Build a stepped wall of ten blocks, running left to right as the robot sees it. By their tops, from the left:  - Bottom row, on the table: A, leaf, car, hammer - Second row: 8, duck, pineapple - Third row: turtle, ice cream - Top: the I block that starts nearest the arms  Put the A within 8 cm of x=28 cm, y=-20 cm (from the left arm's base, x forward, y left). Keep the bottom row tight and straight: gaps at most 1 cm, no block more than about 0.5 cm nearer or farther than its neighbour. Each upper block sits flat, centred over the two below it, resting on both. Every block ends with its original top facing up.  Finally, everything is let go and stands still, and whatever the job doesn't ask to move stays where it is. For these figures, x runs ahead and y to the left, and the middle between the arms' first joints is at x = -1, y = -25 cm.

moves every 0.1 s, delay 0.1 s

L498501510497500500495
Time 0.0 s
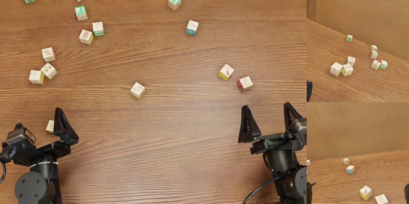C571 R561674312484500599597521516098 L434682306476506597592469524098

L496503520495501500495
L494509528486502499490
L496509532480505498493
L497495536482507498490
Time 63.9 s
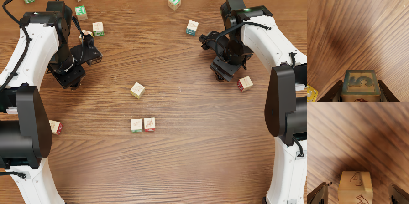C571 R552723353501600499567500574064 L444711338501600495561495421029

R500502497 L531486486504509500490
R500502497 L536487483503510500490
R500502497 L529487488504508500490
R500502497 L528487488504507500490
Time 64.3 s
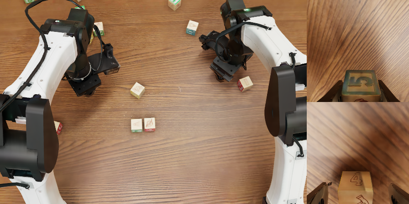C571 R552723353501600499567500574064 L454710332500600495551495414029

R500502497 L530488485504507500490
R500502497 L536487482503508500490
R500501498 L528487487503506499490
L527488487503505499490
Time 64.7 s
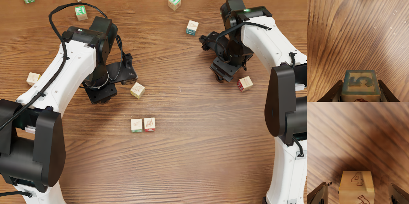C571 R552724353501600498567500574064 L465709327500600495542496409029

L530489484503506499490
L537489481503508499490
L530488487504506499490
L529488487504506499490
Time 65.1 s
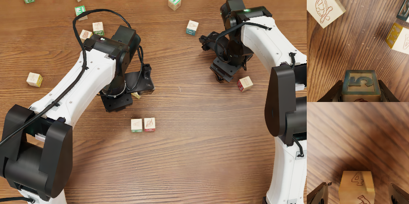C571 R552724352501600498567500574064 L475709321499600495533496406029

L531489485503506499490
L537489482503508499490
L528489486503505499490
L527489487503505498490
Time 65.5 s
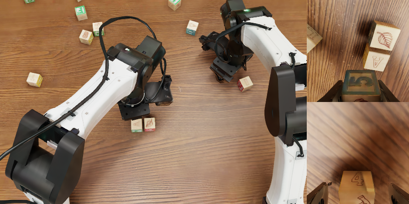C571 R552724352501600498567500574064 L486708316499600496523496403029

L531488486503506498490
L538488482503508498490
L531488487503506498490
L528499494503506498490
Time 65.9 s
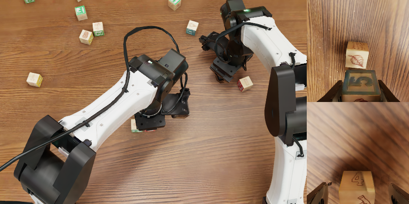C571 R552724352501600498567500574064 L495708310498600496514496401029

L529509500503507498490
L530516501502508498490
L520520504501506499490
L510517509501504499490
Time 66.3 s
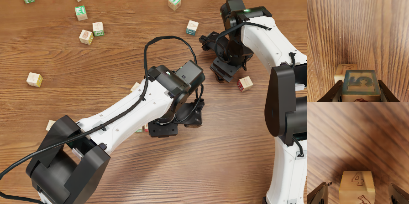C571 R552724352501600498567500574064 L503713308499600497506497400029

L503515510
L500515508
L497515506
L495511504
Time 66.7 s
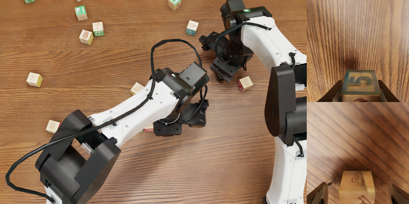C571 R552724352501600498567500574064 L506717310501600499504499400029

L495510503
L496510504
L496511504
L495512504
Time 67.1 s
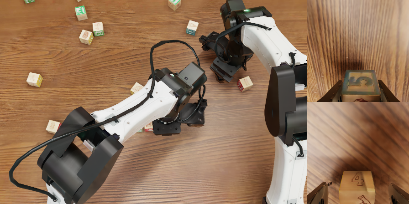C571 R552724352501600498567500574064 L505720312501600499504499400029

L495511503
L495509502
L496506501
L497504501
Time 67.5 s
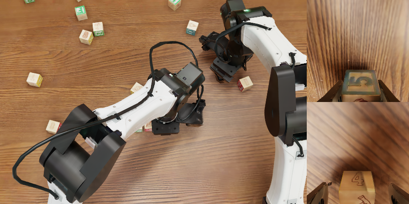C571 R552724352501600498567500574064 L504722312501600499504499400029

L497504502
L497504502
L497504502
L497503502
L497503501
L498503501
L497503501
L498503501
L498503501
L497503501
L497503501
L497503501
L498503501
L498503501
L498503501
L498503502
L498503501
L498502501
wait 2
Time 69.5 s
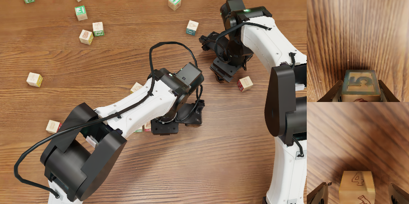C571 R552724352501600498567500574064 L504723312500600498503498400029

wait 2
R500500500500500500460 L499501501500501500534
R500500500500500500460 L499501501500501500534
R500500500500500500476 L500501500500500500519
R500500500501500500488
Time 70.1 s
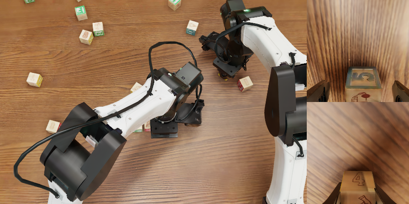C571 R552724352501600498567500574030 L504723313500600498503498400062

R500500500501500500489
R500500499500500500489
L501491501
L502481502
L499469511501497499500
L499457523504493497500
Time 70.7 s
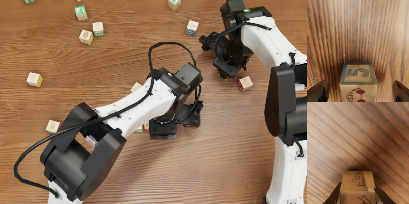C571 R552724352501600498567501574030 L502722311498600496503496400062

L500457528506492495500
L493463532507488494500
L486468534507484493500
L484471533507484494500
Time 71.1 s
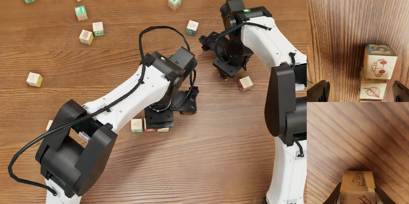C571 R552724352501600498567501574030 L498716318499600496511496401062

R501492498 L483472534508483493500
R501485497 L483473535508483493500
R500481498 L484474532508484493500
R496469493501496500490 L483473535508483492500
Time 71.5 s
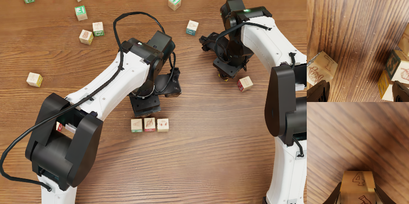C571 R552724351502600496567502574030 L489714326500600498528498404062

R491457491504492500490 L483475537508482492500
R489452494506491501490 L487475537509483492500
R483456489508487501490 L486478537508483492500
R479467482506484501490 L485482536507483492500
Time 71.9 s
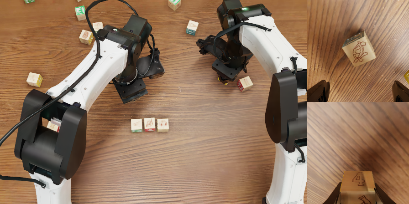C571 R549717346502600494563503577030 L480712335503600503545501411062

R477475478505483501490 L485484535507483493500
R475479477505481501490 L483488535506483493500
R475481476505481502490 L483489535505482493500
R476482480506482502490 L484488535505483493500
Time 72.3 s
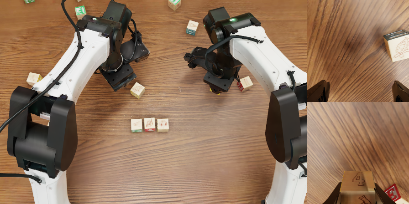C571 R541713336503600493549504587030 L472710344506599509560504420062

R475483479506482502490 L483487536505483494500
R473484478505482502490 L482487536506482494500
R474484479505482502490 L483488533505483494500
R474485479506482503490 L481488533505482494500
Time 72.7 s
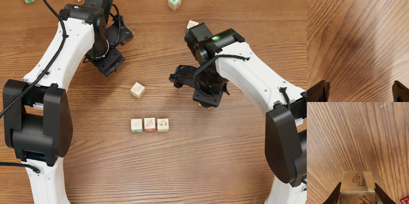C571 R533712325504600494532505595030 L464709353507599514573504432062

R473486478506482503490 L480488535505482493500
R474486479505483503490 L481488532504483493500
R472493481505483503490 L479489532504482493500
R473499484505483503490 L480490532504482494500
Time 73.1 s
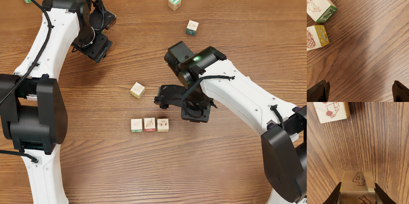C571 R524712316505600495514504599030 L455709363507598518584504446062

R475502485504484503490 L482491531504483494500
R482504495504489503490 L486494527504486495500
R488506503504494503490 L490496523504488495500
R492508507503496502490 L493496519503490495500
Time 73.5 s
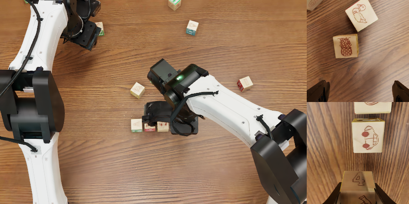C571 R517716310503600498501502600030 L448710371507597522592503460062

R494509506501497501490 L495495517503492496500
R495510505501497500490 L497494515503493496500
R496506504 L499492511503495497500
R496505504 L501494509502497497500
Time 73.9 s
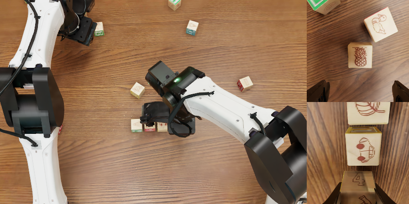C571 R515719311503600499499501600030 L445712375506597524594502467062

R496505505 L502495509502498497500
R497507505 L502498510502498497500
R497507505 L502499509502498497500
R497505505 L502497509502498497500
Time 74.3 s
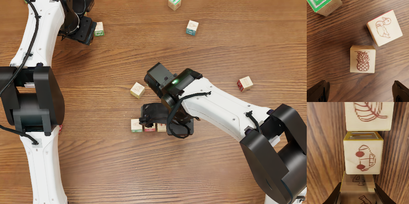C571 R515722311502600499499501600030 L445714376507597523595501468062

R497503505 L502493509503498497500
R498501505 L502491509504498497500
R498499504 L502489508504498498500
R498499504 L503490508503498498500
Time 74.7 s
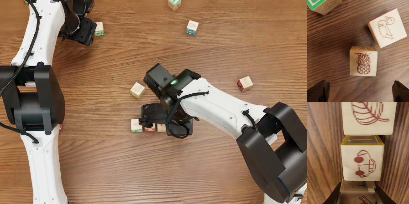C571 R515723312502600499499502600030 L445715376507597523595501468062

R498499504 L503490507503499498500
R498499505 L503490507503499498500
R498499505 L503490507503499498500
R498499505 L503490507503499498500
R498499505 L503490507503499498500
R498499505 L503490507503499498500
R498499505 L503491506503499498500
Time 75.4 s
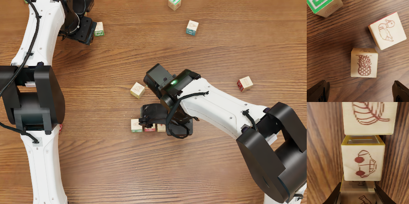C571 R515723311502600498499502600030 L445714377507597524595501468062

R498498504 L502495503
R498498504 L502497501
R498498504 L501497501
R498498504 L501497501
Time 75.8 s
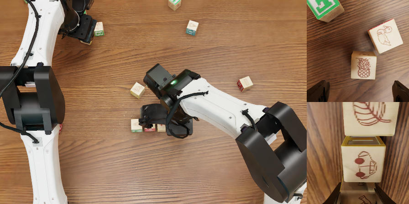C571 R514723312502600498498502600030 L445713378508596525595500469062

R498498504 L501497501
R498498504 L501497501
R498497504 L501497501
R498497504 L500497501
R498497504 L500498501
R498497504 L500497501
R498497504 L500498501
R498497504 L500498501
R498497504 L500498501
R498497503 L500498501
R498498502 L500498501
L500498501
L500498501
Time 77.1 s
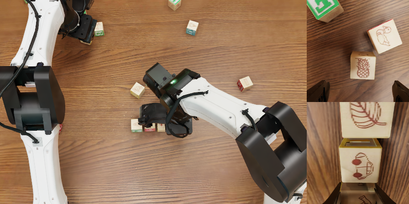C571 R514723312502600499497501600030 L446713378508596525595500469062

L500498500
L500498500
L500498500
hold
L500498499
L502505502500501500500
L504512505500502500500
L504513504
L504518503
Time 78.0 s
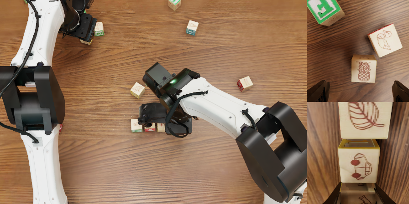C571 R514723312502600499497501600030 L446714379508596527595500469062

L503519503498502500500
L503519502498503500500
L503518502499503500500
L503514502
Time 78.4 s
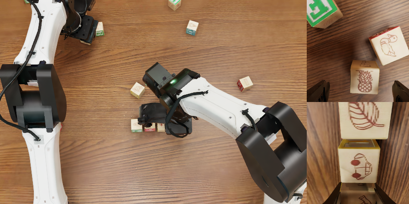C571 R514723312502600499497501600030 L446718380509596526595500469062

L503514500498503501500
L503518497497503501500
L503520498497502501500
L502516499498502501500
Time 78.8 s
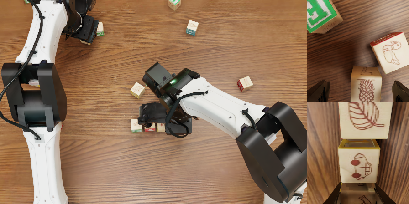C571 R514723312502600499497501600030 L446720381509596528595500469062

L502513497497502501500
L501512496497502501500
L501511497498502501500
L501509497498502501500
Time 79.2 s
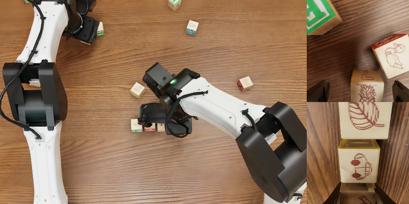C571 R514723312502600499497501600030 L446721382509596527595500469062

L502509497498502501500
L502509496498502501500
L501509496498502501500
L501509496497502501500
L501510495497502501500
L502509496497502501500
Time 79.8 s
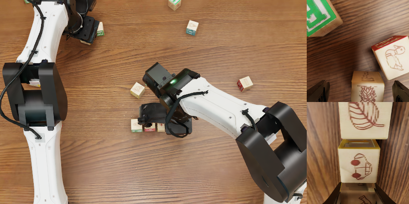C571 R514723312502600499497501600030 L446721382509596528595500469062

L502509495497502501500
L501509496497502501500
L501509496497502501500
L501509496497502501500
L502508496498502501500
L502507496498502501500
L501507496498502501500
L501507496
L501507496498502501500
L501507496
L501507496
L501507496
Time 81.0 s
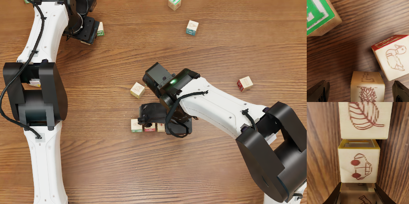C571 R514723312502600499497501600030 L446722382509596527595500469062

L501507496
L501507496
L501506496
L501506496
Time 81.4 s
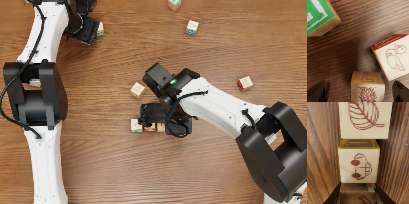C571 R514723312502600499497501600030 L446722382509596527595500468062

L501505497
L501504497
L501504497
L501503497
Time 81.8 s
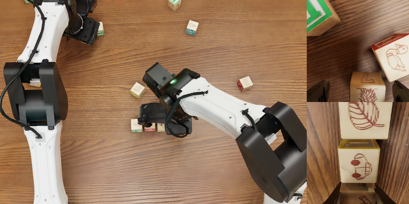C571 R514723312502600499497501600030 L446722382509596527595500468062

L501503497
L501503497
R501500500500500500533 L501503497
R500500500500500500533 L501503497
R501500500500500500519 L501503497
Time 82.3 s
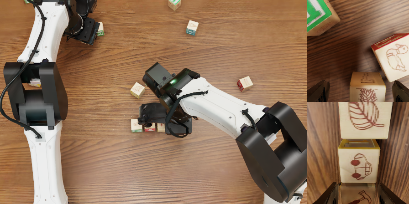C571 R514723312502600499497501600052 L446723382509596527595500468062

L501503497
L501503497
L501503497
R500490501 L500503497
R499480503 L500502498
R508465504500503501500
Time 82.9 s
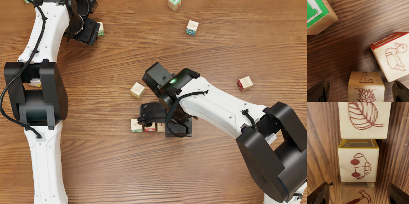C571 R514722312502600499497501600062 L446723381509596526595500467062

R518453505501505501500
R530457504502508502500
R537466507504510503500
R543478502502510502500
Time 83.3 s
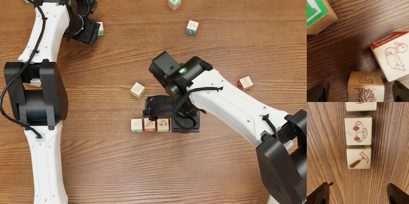C571 R519710313502600499502501600062 L446723381509596526595500467062

R534491495499506500500
R536496491498506499500
R540497489498507499500
R549495489498509499500
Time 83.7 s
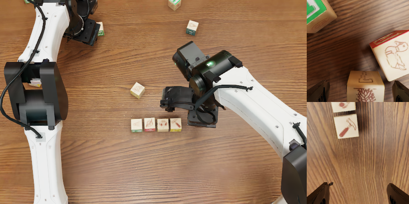C571 R529705315501600501511499599062 L446723381509596525595500467062

R536495490498506499500
R536497490498506499500
R539498488498506499500
R548496487497509500500
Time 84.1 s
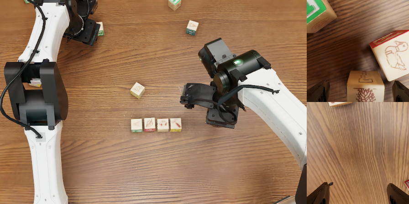C571 R540703314501600501520498598062 L446723381509596525595500467062

R535497489498506500500
R534498489498505500500
R537498486497506500500
R545497485497508500500
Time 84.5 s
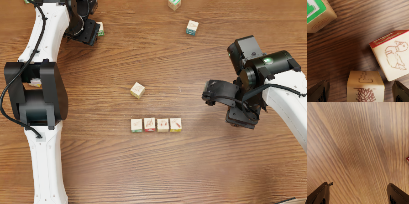C571 R552701314502600501529498596062 L446723381509596525595500467062

R532498487498505500500
R531499487498504500500
R535499486497505501500
R540498486497507501500
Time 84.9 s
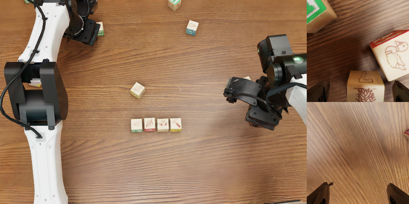C571 R564698313502600502537498593062 L446723381509596525595500467062

R528499487497504501500
R521499488498503501500
R519498490
R520497491499503501500
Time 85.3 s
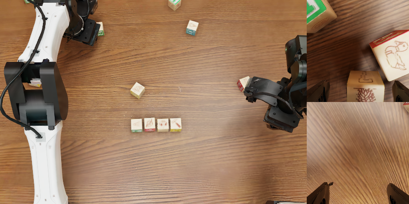C571 R574698311502600500543499590062 L446723381509596525595500467062

R517496492
R514496493500502501500
R509496495
R508495496
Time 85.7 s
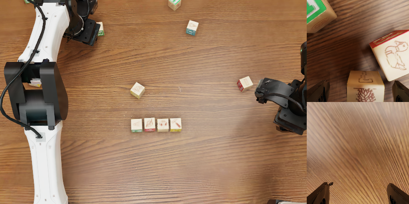C571 R579698310502600498546501589062 L446723381509596525595500467062

R509495496
R511494497
R511494497
R509495497501501501500
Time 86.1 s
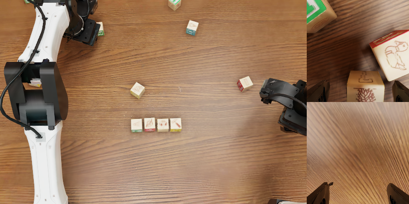C571 R581697309502600498546501589062 L446723381509596525595500467062

R506496497
R503496497
R502496498
R502497497
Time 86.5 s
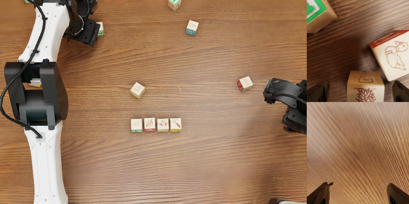C571 R583697309502600499546500589062 L446723381509596526595500467062

R502497497
R502497497
R502497497
R502497497
R502497497
R502497497
R501497498
R499497500
R499498500
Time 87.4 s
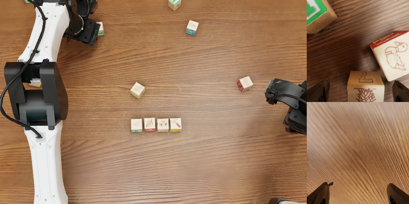C571 R583697309502600498547501588062 L446723381509596526595500467062

hold
hold
hold
L500500500500500500460
L500500500500500500460
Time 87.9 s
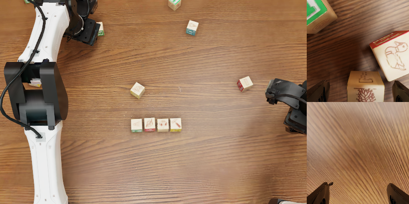C571 R583696309501600499547501588062 L446723381509596526595500467051

L500500500500500500477
L500500500500500500489
L500500500500500500489
L500500500500500500489
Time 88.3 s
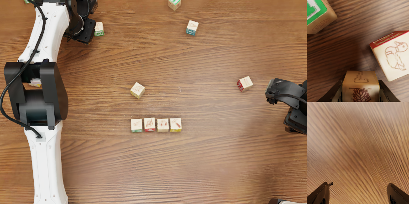C571 R583696309501600499547501588062 L446723381509596526595500467030

L500490498
L499480497
L505465490501505500490
L511450484503510500490
L519450476504514499490
